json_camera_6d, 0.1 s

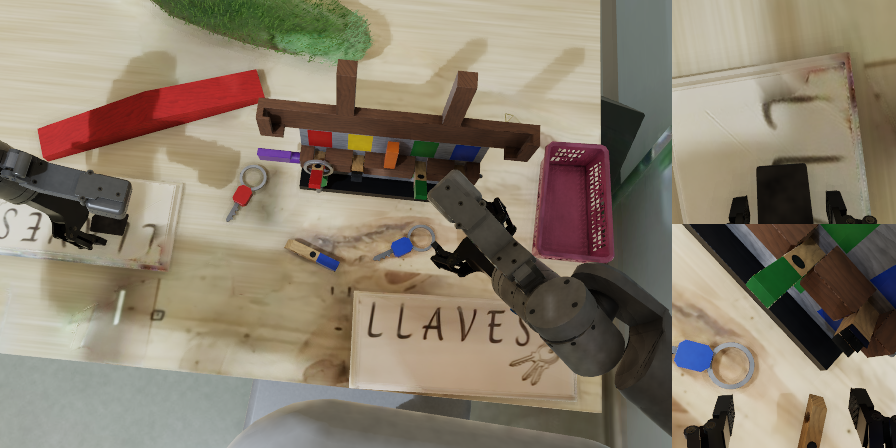R 161 5 788, -22 -35 91, 72 -68 -9, 72. L -318 -5 841, 31 32 90, -19 94 -27, 49. Camera 841, 0 -27 -96
{"right": {"position": [0.161, 0.005, 0.788], "rotation": [-0.654, -0.642, -0.400, 0.725, -0.683, -0.089], "gripper": 0.072}, "left": {"position": [-0.318, -0.005, 0.841], "rotation": [0.933, 0.086, -0.348, -0.188, 0.945, -0.269], "gripper": 0.049}}

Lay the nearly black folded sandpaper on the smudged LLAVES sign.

{"right": {"position": [0.142, 0.015, 0.786], "rotation": [-0.686, -0.579, -0.440, 0.667, -0.742, -0.064], "gripper": 0.072}, "left": {"position": [-0.309, -0.018, 0.816], "rotation": [0.926, 0.072, -0.371, -0.181, 0.946, -0.270], "gripper": 0.050}}
